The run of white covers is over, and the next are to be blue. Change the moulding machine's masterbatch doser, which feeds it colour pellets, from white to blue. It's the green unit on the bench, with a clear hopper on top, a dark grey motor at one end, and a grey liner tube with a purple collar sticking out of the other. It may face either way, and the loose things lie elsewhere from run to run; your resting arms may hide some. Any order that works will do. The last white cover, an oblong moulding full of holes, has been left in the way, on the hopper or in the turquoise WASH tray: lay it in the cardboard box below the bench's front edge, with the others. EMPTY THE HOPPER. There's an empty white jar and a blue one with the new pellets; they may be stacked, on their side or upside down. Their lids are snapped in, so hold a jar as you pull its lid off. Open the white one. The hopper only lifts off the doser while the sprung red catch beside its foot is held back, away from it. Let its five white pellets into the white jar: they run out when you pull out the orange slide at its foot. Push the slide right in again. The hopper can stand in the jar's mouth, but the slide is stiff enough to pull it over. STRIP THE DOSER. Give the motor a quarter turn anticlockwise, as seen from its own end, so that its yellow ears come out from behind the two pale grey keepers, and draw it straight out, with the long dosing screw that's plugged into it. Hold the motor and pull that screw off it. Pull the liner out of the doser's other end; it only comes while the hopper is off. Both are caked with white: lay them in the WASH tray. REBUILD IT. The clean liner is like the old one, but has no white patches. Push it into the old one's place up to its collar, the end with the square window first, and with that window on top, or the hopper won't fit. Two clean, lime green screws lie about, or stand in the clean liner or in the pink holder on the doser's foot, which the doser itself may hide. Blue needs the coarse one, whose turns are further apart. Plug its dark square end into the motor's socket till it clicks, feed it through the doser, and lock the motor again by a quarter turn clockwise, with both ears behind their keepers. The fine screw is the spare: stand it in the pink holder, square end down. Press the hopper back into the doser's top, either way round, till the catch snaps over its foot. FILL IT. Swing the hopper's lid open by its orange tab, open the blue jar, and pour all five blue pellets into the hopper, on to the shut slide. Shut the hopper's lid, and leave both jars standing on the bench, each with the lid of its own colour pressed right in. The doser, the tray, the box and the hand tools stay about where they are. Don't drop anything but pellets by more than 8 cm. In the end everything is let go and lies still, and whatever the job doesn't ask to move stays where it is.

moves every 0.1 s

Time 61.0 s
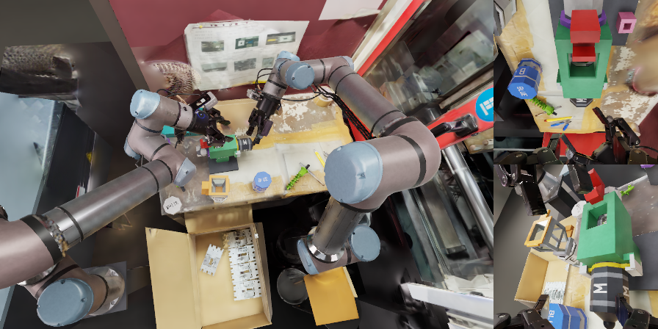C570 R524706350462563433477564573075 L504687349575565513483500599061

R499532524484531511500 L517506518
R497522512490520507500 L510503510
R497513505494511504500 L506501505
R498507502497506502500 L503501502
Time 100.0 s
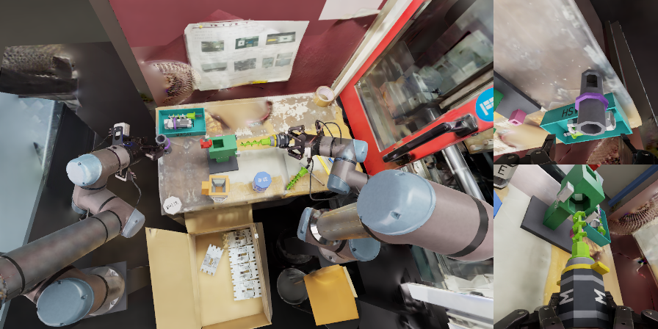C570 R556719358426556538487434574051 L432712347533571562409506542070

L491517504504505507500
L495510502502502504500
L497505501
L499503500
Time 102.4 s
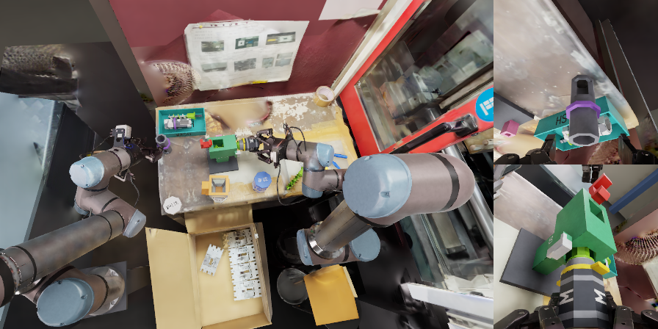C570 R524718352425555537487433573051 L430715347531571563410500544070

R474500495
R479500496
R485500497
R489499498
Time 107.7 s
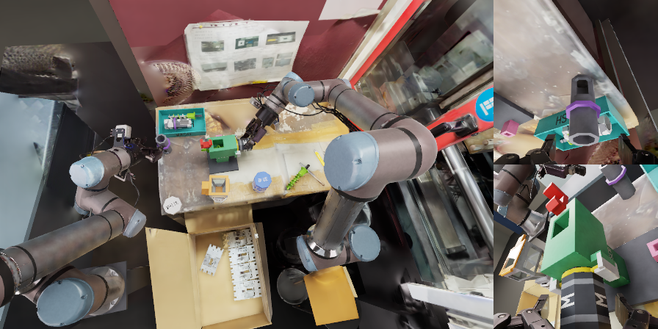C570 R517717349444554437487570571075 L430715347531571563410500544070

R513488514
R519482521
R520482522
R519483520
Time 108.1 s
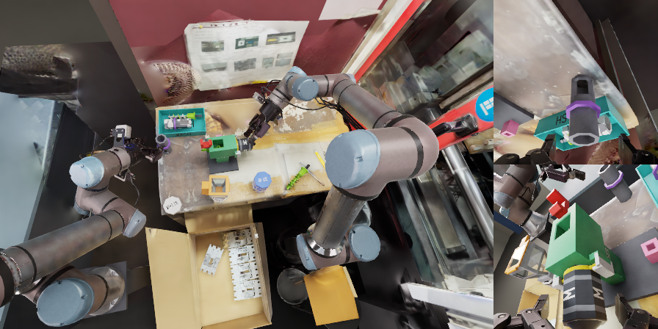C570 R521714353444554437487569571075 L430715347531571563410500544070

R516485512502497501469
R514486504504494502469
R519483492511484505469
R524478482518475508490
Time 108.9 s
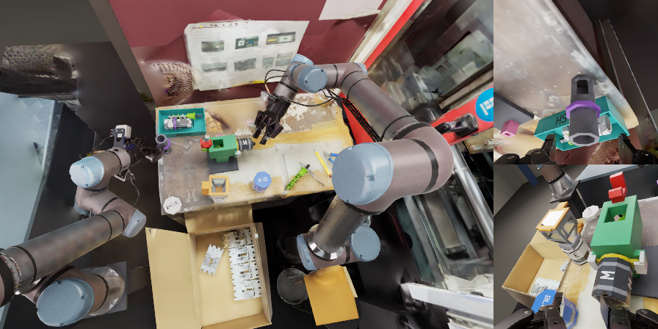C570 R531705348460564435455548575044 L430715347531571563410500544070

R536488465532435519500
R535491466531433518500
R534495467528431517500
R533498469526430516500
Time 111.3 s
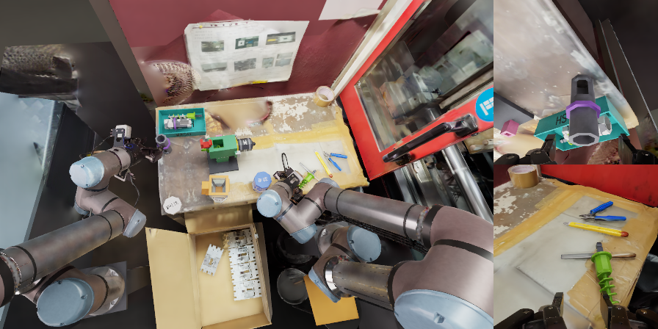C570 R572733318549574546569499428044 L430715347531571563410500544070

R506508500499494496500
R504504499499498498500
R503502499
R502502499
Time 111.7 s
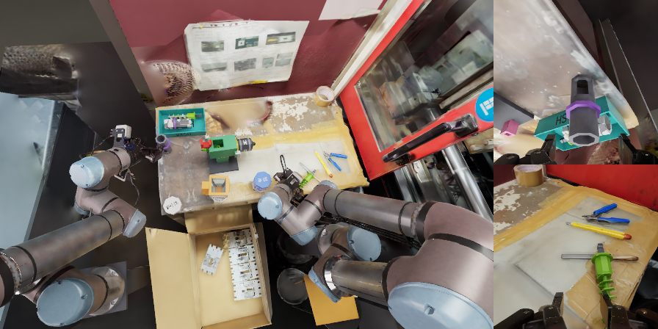C570 R573734318549573548572498430044 L430715347531571563410500544070

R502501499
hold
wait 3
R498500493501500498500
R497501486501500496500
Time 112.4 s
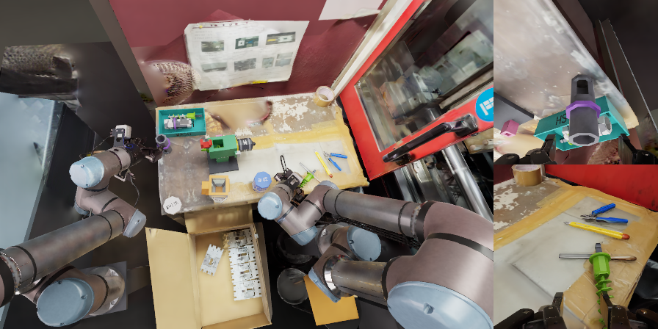C570 R574735317550573547571496430044 L430715347531571563410500544070

R495502469505500490500
R492503456508499483500
R496506458509498483500
R500508465510497484500
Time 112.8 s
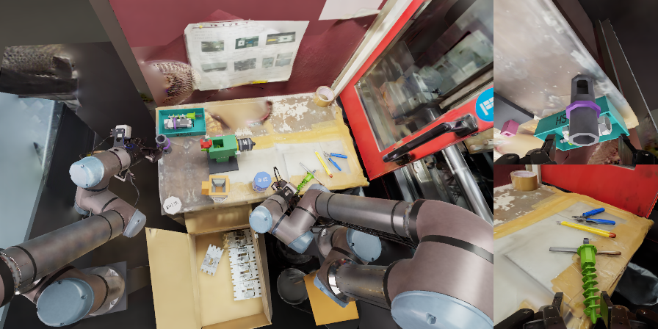C570 R573736308558565550571491430044 L430715347531571563410500544070

R502507477508497489500
R502505487505498493500
R500503494503499497500
R499501497
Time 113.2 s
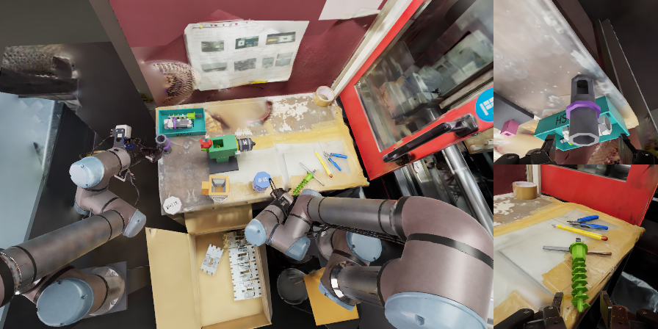C570 R573737304561557554571490431044 L430715347531571563410500544070

hold
hold
hold
hold
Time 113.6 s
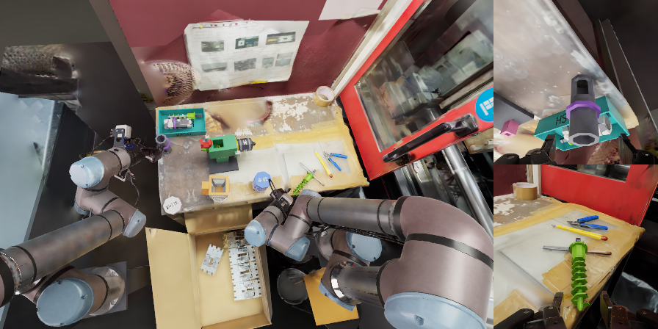C570 R573737304561557555571490431044 L430715347531571563410500544070

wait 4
R504504504501500499500 L503506504
R508508507 L506511509
R516515514 L510520517
R522520519501500498500 L514527525
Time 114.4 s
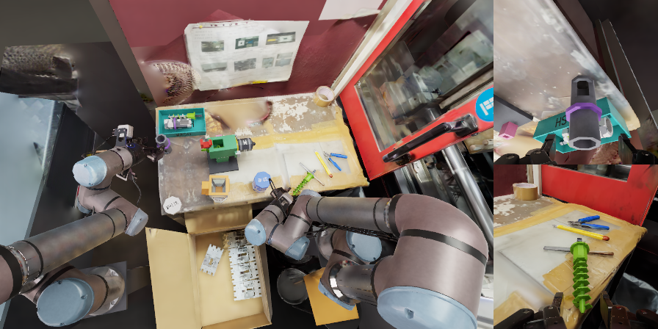C570 R574739305561556555571490431044 L431718349531571563410500544070

R523520519 L513527525
R521518517 L512525523
R516512512 L508518516
R511508507 L505511511
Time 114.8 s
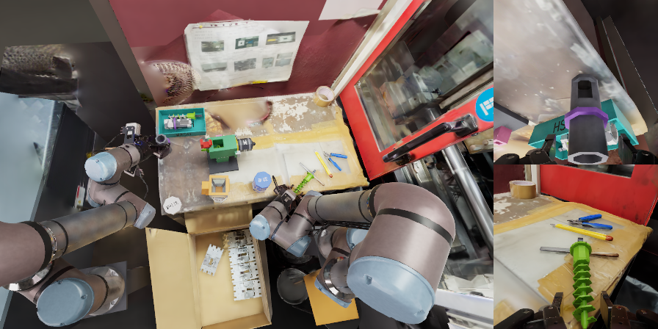C570 R579743310562556556571490431044 L434724354531571563410500544070

R507504503500500499460 L503506506500499500460
R504502501500500500460 L502503504500499500460
R502501500500500500460 L501501502500499500460
hold
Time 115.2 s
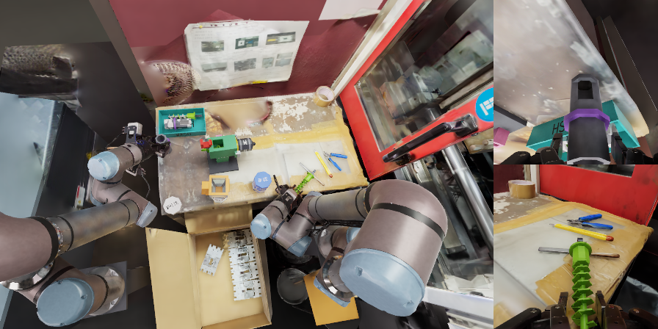C570 R580744310562555556571490431033 L434725355531571563410500544056

R501501500500500500467 L501500501500500500460
R501500500500500500474 L500499501500500500460
R501493500500500499474 L500492500500500500460
R501485499499500500474 L500485500500500500460
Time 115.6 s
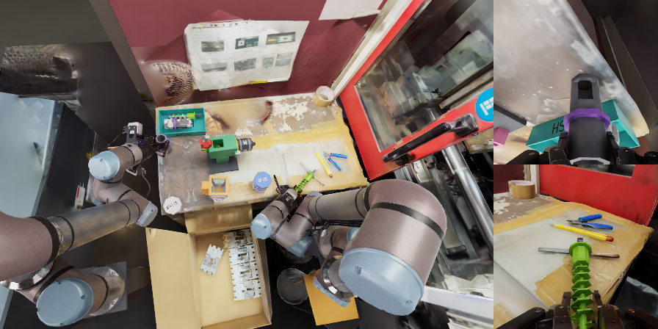C570 R580744310562555556571490431027 L435725356531571563410500544043

R500478499 L500477500
R499472500 L500472500
R499477501 L500477500
R498484501 L500484499
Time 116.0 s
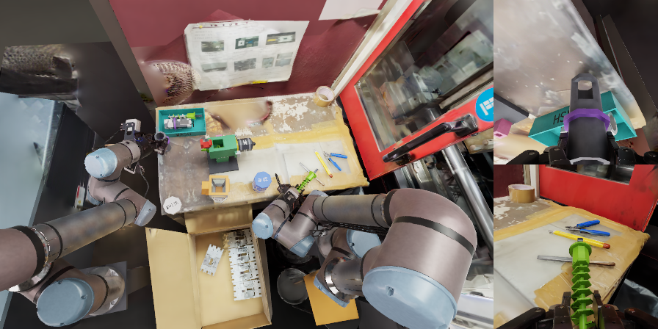C570 R581738310562556555571489431027 L435720356531571563410500543043

R499490501 L500490499
R498495501 L500495499
R498497501 L500497499
R498498500 L499498500
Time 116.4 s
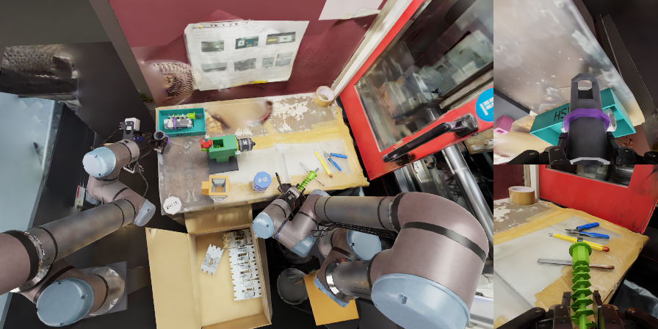C570 R580737310562556555571489431027 L435718356531571563410500544043

R499498500
R499499500
hold
hold
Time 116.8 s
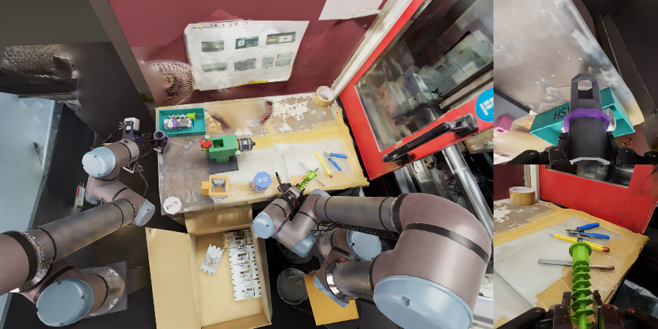C570 R580736310562556555571490431027 L435718356531571563410500544043

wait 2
R498496505 L502500497498498497490
R496491509499501501490 L504500494496495494490
R488479522496504505490 L506500489488488484490
R480468534492507508490 L508500484481481476490
R468457549487511515490 L509500480473473467490
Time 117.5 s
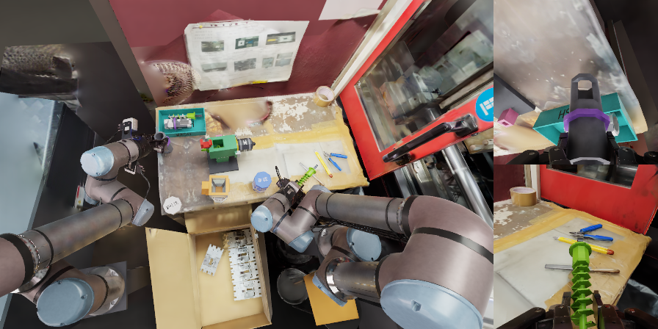C570 R577732315561560552570490429027 L436718354533573560407513535043

R459448561483515520490 L510499479468467462490
R449445569478518527490 L510498479463462459490
R442443574475521532490 L510498479460459459490
R435445575473522538490 L510498480457458460490
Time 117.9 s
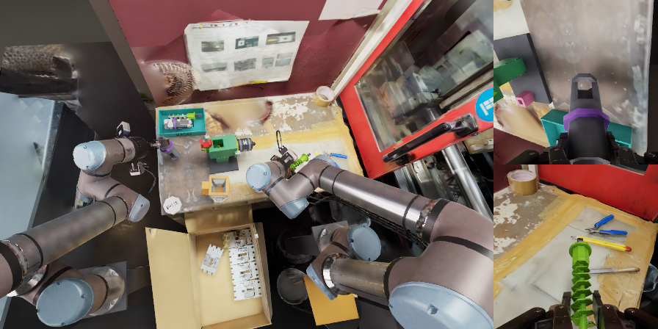C570 R567722328555575535562491422027 L438717349541576551411545505043

R430447576473523542490 L509498481456457461490
R424451575473523546490 L509498481454457463490
R420455574474523549490 L509498482453456464490
R414459572476521551490 L510498482451456466490
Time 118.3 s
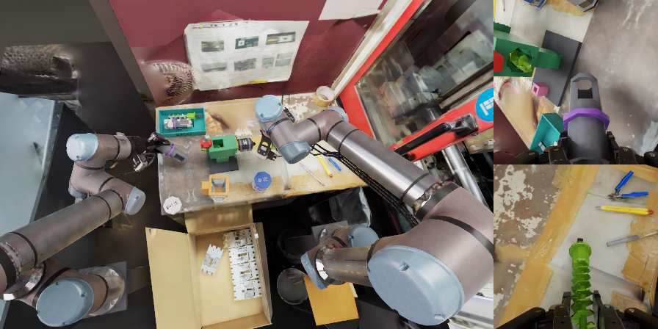C570 R548710348523597504548492412027 L440717344551578536440563450043

R410463570478520553490 L511498483450456468490
R405467566481518552490 L513499483448457470490
R401471562483517552490 L514499483447457471490
R395478552486514548490 L517499485448460474490
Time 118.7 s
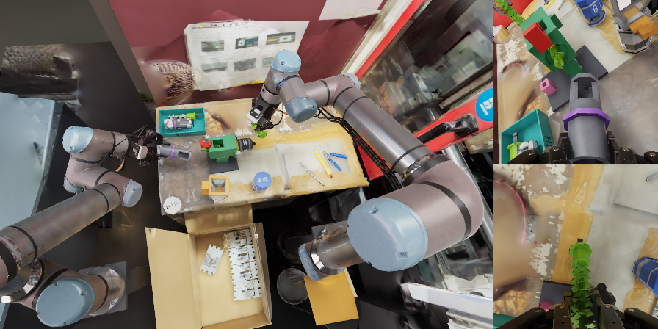C570 R525702364479597487536496407027 L443716340560576524480543412043

R391484542489513545490 L519499487450462476490
R399496521492510538490 L518500492459469482490
R409507501494508532490 L517500495467476486490
R434516491496506524490 L512501498478484492490
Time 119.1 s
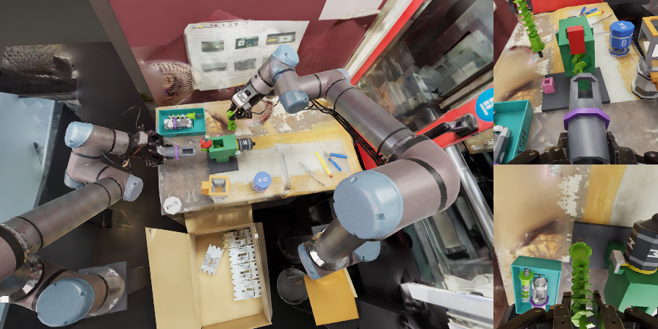C570 R503699371450585485528499404027 L447716338567573515509512401043

R456523485497504517490 L508501499487491495490
R476519488498502510490 L504501499493495498490
R488514491498501505490 L502501499496498499490
R495509495
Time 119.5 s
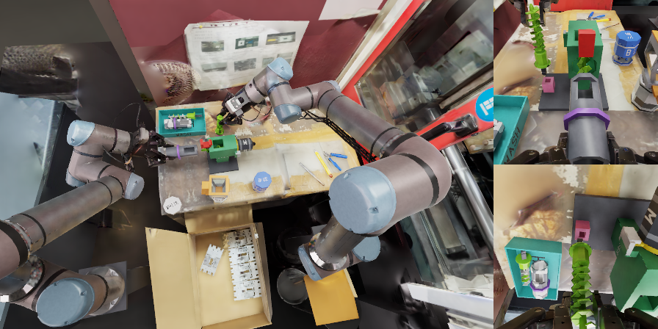C570 R492704368438577485525501403027 L449716337569571512517501401043

R498506497
R499504498
R500503499
R500503499
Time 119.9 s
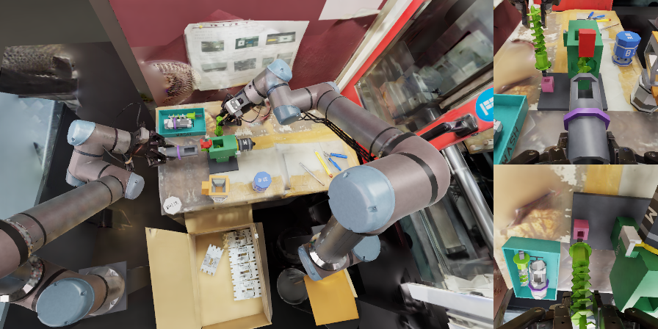C570 R492705368438577484525500403027 L449716337569571512517500401043

R500502500
hold
hold
hold
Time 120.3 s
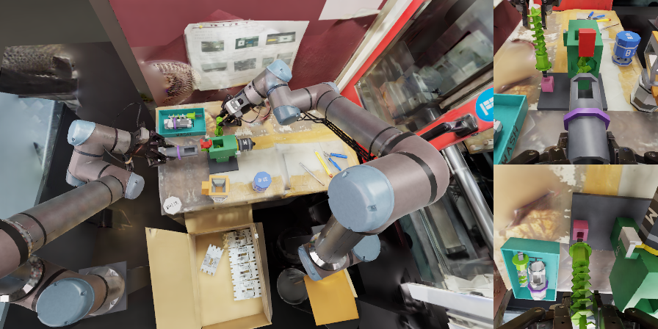C570 R492705367438577484525500403027 L449716337569571511517500401043

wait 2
R499501499501498498490
R498503498501497496490
R498505498501497496490
R498507499501497496490
R499509500501498497490
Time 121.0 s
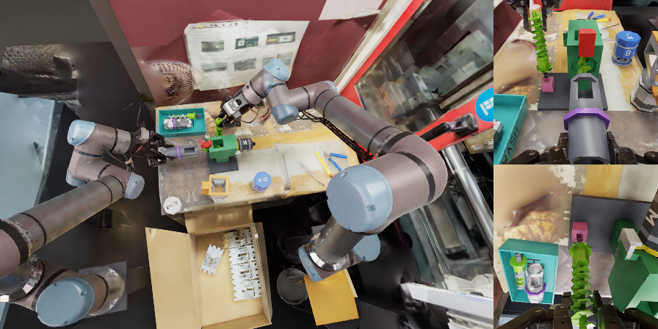C570 R491706367441579483527500404027 L449716337569571512517500401043

R499509500
R500510500
R500510501
R500510500
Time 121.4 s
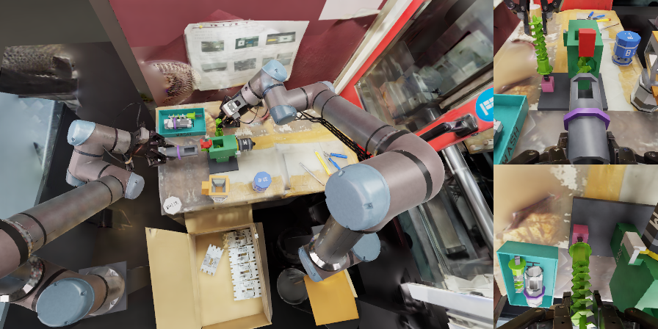C570 R491708367442579483528500404027 L449716337569571512517500401043

R501511500
R501511500
R501511500
R501511500
